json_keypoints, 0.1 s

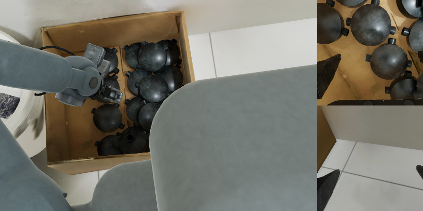R 309 -335 237, 79 21 -57, 26 -97 1, 101. L 372 194 144, 16 -5 -99, -46 -89 -3, 100. Camera 36 73 1245, 24 -3 -97, -14 -99 0
{"right": {"points": [213.7, -360.4, 305.5, 293.1, -276.4, 236.9, 325.0, -393.5, 237.6]}, "left": {"points": [352.7, 200.0, 262.7, 344.6, 140.5, 142.6, 399.7, 247.3, 146.2]}}

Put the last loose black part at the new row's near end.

{"left": {"points": [340.7, 213.3, 295.0, 354.9, 143.6, 180.9, 401.5, 255.7, 182.8]}}
